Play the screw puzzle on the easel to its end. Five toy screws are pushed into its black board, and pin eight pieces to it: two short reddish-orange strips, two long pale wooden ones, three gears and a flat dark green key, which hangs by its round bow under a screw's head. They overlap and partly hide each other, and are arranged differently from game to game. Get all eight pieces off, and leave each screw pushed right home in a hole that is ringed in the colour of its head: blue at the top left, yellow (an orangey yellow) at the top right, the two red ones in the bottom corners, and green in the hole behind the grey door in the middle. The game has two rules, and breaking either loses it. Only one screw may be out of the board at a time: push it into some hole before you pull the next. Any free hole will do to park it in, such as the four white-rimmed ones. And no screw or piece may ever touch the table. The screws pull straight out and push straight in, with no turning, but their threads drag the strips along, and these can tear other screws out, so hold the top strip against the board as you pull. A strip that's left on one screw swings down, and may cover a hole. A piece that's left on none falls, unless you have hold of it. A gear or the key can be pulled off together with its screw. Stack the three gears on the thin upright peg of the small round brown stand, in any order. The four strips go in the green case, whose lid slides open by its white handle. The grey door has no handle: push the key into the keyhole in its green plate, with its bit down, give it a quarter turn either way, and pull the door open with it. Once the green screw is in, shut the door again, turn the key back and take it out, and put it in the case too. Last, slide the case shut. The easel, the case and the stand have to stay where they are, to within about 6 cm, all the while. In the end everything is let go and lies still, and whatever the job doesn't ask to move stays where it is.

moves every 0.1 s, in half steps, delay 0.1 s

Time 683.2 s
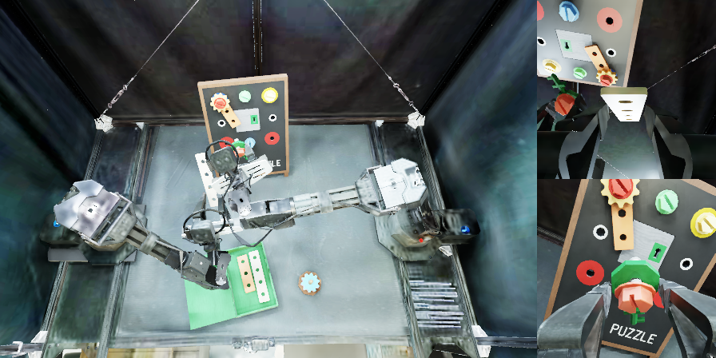C564 R480675356484526595588461525039 L461689329490494599401514491030

R522502465513486474490 L501498408474516499490
R523504467513486474490 L507504407472514500490
R521506468514486476490 L511508409472512500490
R521504468512486477490 L514512410473512501490
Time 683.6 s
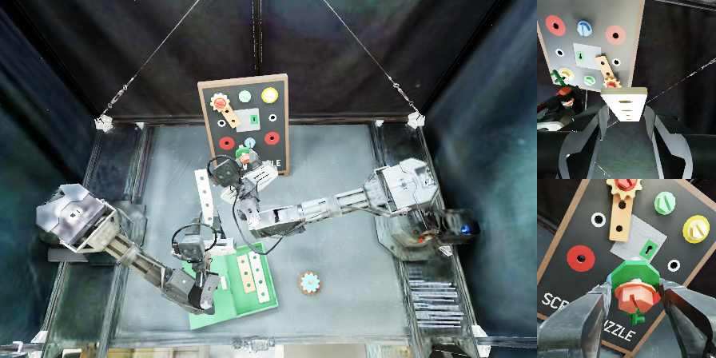C564 R484676351481522596579446528039 L460688315498509600401515497030

R522506469512488477490 L516520411474512503490
R522506469512488477490 L520524409475512505490
R516504475509490483490 L516526431482508505490
R518504474510490481490 L519526432482506505490
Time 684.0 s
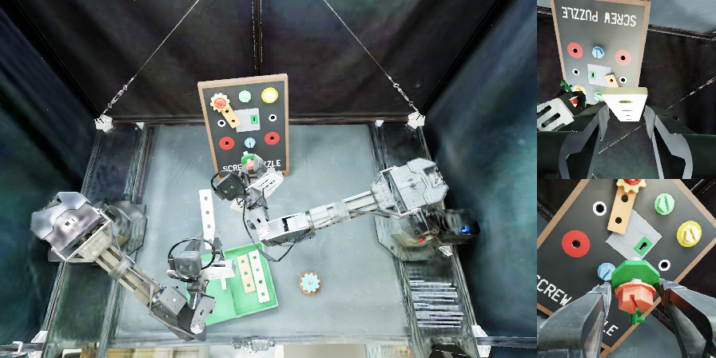C564 R488678347477518596568433529039 L462690300505526596401515501030

R518506471511488478490 L524532425478506506490
R519510469512486477490 L526532419475508505490
R522514469513486474490 L536542425472504507490
R524518468514484472490 L544552432470500508490
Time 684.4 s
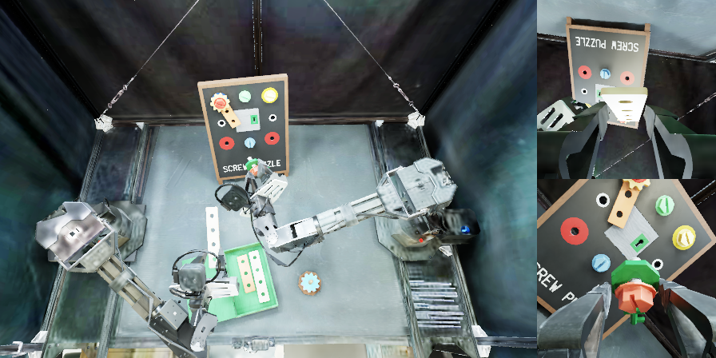C564 R491679345474516595557423529039 L466693290506538592401514501030

R520518470513486474490 L544550448474496507490
R517518472512488477490 L550556463477494508490
R518522474513488474490 L557560470476492506490
R518524474513488474490 L563566474474490507490
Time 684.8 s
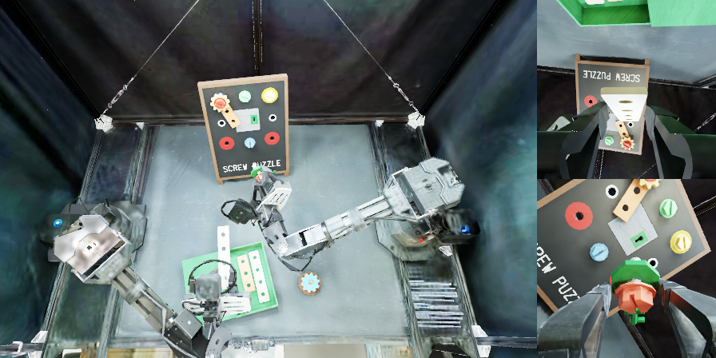C564 R494682341469514594543414527039 L473701281503553585401510497030

R518524474513486474490 L562568476474490507490
R518526471515484473490 L561572477473492506490
R518524474513486474490 L555564479477494504490
R518526474513486474490 L545564482482494505490
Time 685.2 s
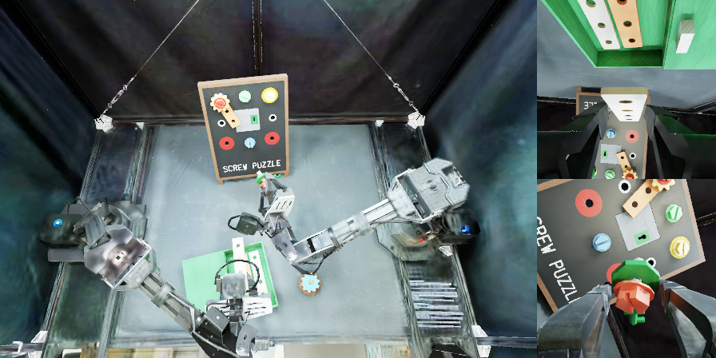C564 R497685338464512593527406523039 L483711278496565576401506490030

R519524476513486474490 L536558487485496506490
R517524477512488477490 L528554489488498507490
R513520482509492483490 L519538494493498504490
R513518482509492483490 L512534498498498505490
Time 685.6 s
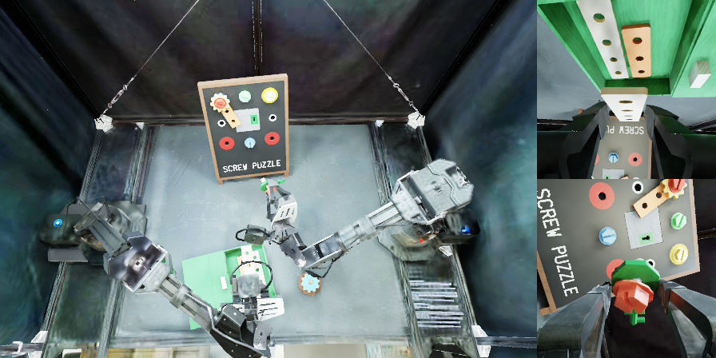C564 R500689335460512591512402518039 L488719275493571570401502487030

R513520482510490481490 L508530498498500505490
R514520481510490481490 L506530499499500507490
R511516482508492486490 L506526499
R510514485508492486490 L504520500
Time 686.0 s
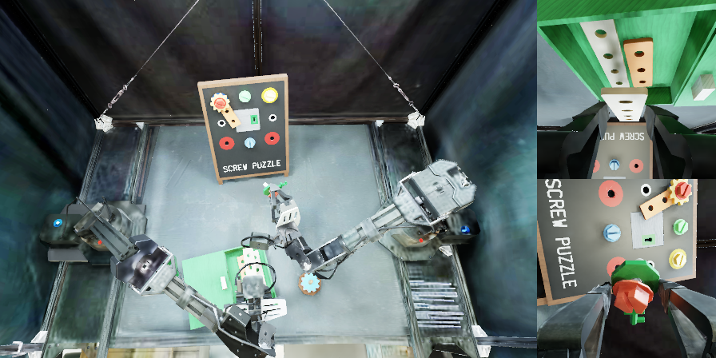C564 R501691333457512589502401514039 L489723275491572569401500487030

R510516485508492486490 L503518501
R510514485507494487490 L501518502
R508512486504496491490 L504516503
R506510490503496494490 L502514503
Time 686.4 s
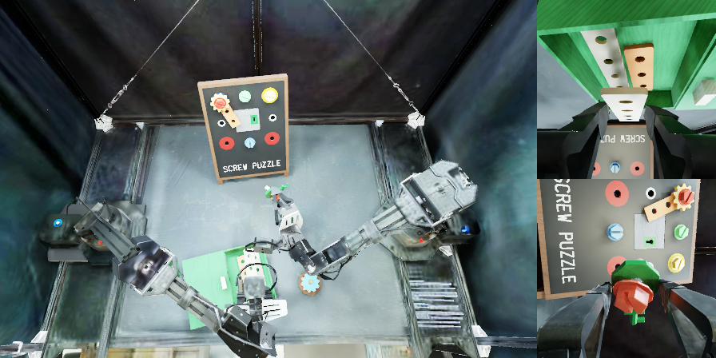C564 R502693332454512588494401510039 L489724275490572569401499487030

R505508493 L503514505
R505506493 L502514503
R503506494 L502510503
R503508496 L500508500
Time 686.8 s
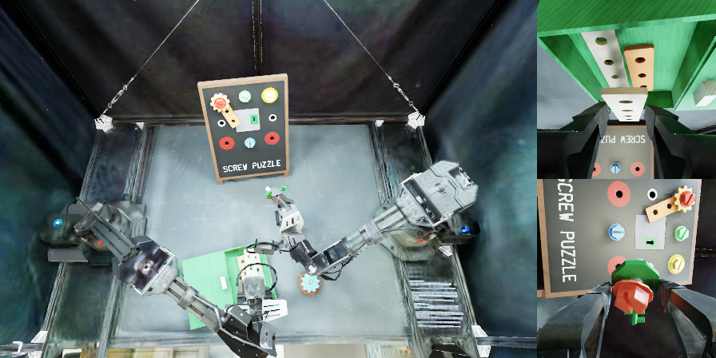C564 R503693332454512588493401510039 L489724275490572569401499487030

R503508496 L500510500
R504508495 L501510502
R505508497 L503510501
R503508498 L503510501
R503506496 L503510501
R503504496 L503510501
R503504496 L503508501
R503506496 L503510501
R503506496 L502508499
R503504496 L502508499
R503504496 L502508499
R503506496 L502508499
R503504498 L502510499
R503506496 L503510501
R503506496 L503508501
R503504496 L502508499
R503506498 L503508501
R503506496 L503508501
R503506496 L502510499
R503506496 L503510501
R503506496 L503508501
R503506496 L503508501
R503506494 L502510499
R503506496 L503508501
R503504496 L503508501
L502510499
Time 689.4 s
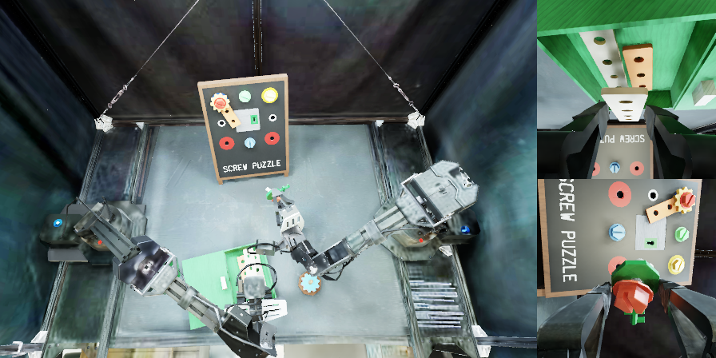C564 R503694331453512588492401509039 L489724275490572569401499487030

R502504499 L502510499
L502520499
L502530499503500501490
R502504499 L501544502
R501504497 L500552509
R499504498 L499554507
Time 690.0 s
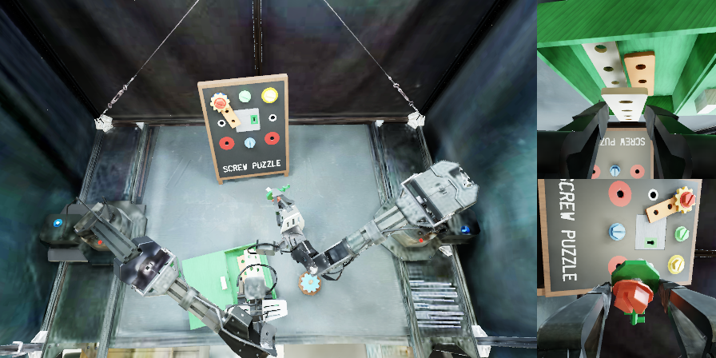C564 R503694331454512588492401509039 L489728275491572569401499487030

L499556507
L498548505502498503514
L497540506502498503512
L498528505502498503510
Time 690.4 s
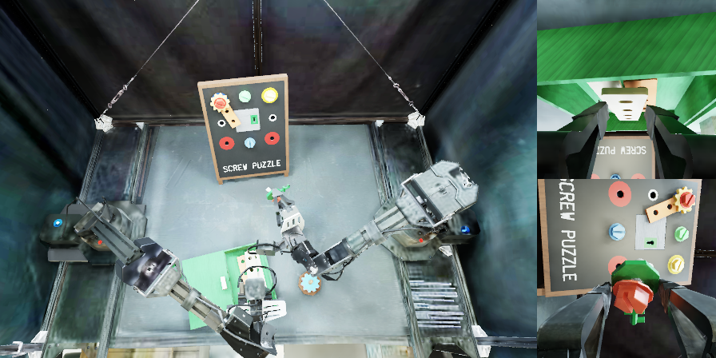C564 R503694331453512588492401509039 L489734275490572569401499487040

L498522505
L502504503500500500500
L508490502
L508474502
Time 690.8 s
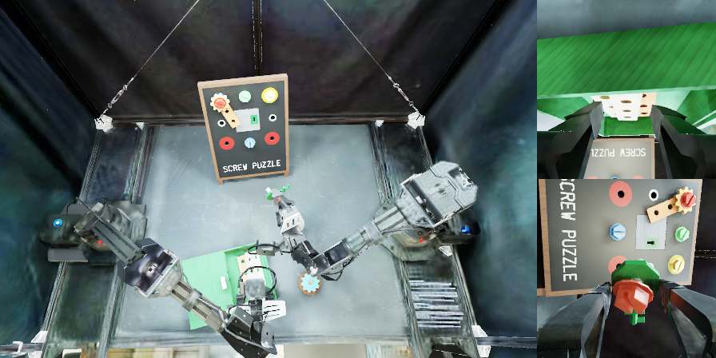C564 R503694331454512588492401509039 L489735275490571569401498487040

L506462503
L503442501498498497500
L503422501494498494500
L491406500489496492500
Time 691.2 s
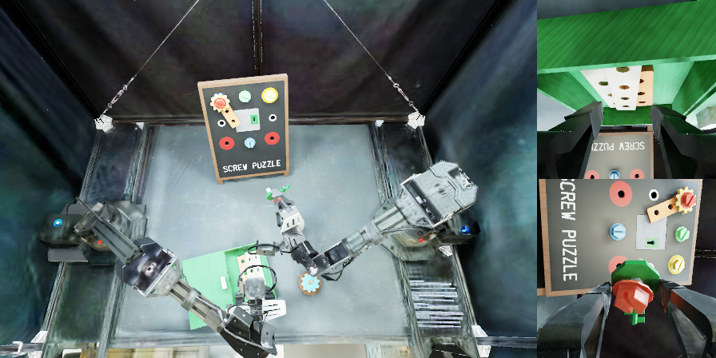C564 R503694331454512588492401509039 L488730276489571570401498487040

L480400497484494493500
L464392497477492492505
L455390498470490492505
L452388500466488489500
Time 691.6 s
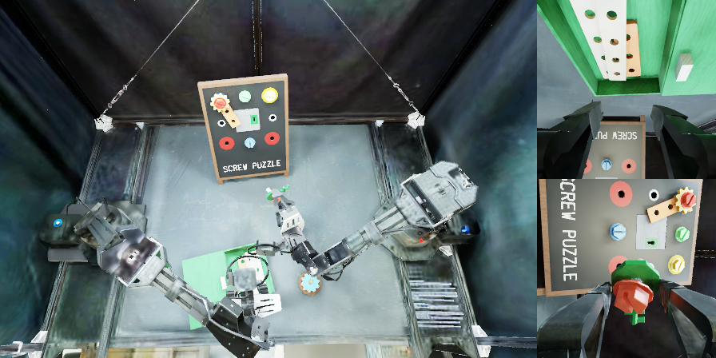C564 R503694331454512588492401509039 L483710274490580560401501483044

L451390502466488489500
L463400521466488489500
L474408535465488490500
L495418565465488490505
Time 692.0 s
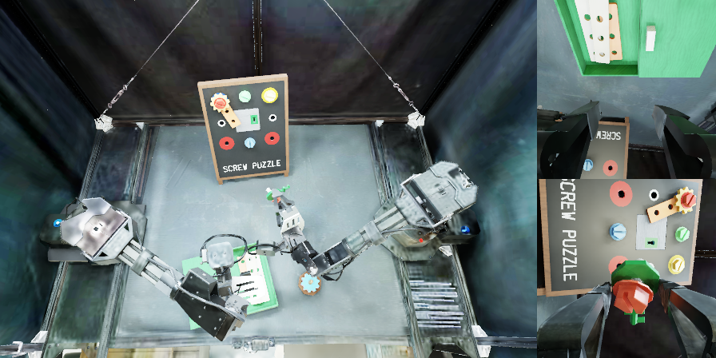C564 R503694331454512588492401509039 L475691277493591541403503476044

L507426583465488490505
L518446586469490490505
L525460578474490490500
L527470569477492492500
